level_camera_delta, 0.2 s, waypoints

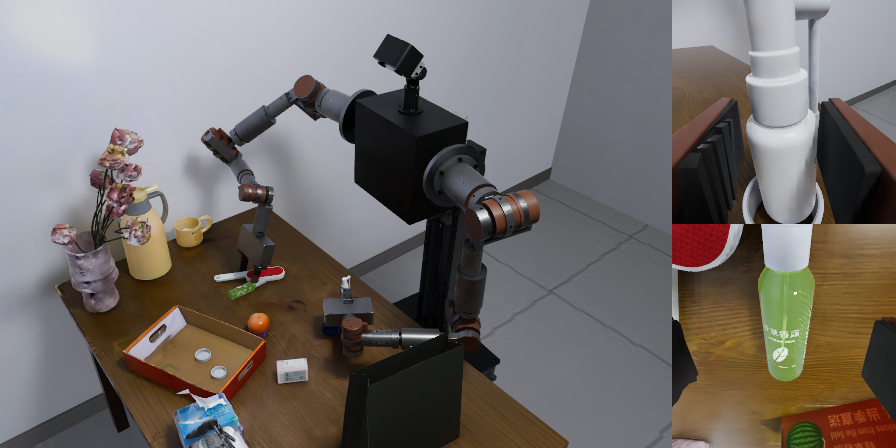R -287 1236 1520, -27 94 -20, 59 0 -81, 70. L 30 1233 1417, -6 14 99, 100 1 6, 30. Base. Head 0 50. Camera 1307, 0 56 83, 100 0 0

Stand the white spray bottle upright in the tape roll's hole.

R499499500500500499501 L498508500500500499494 B500500500 E500499
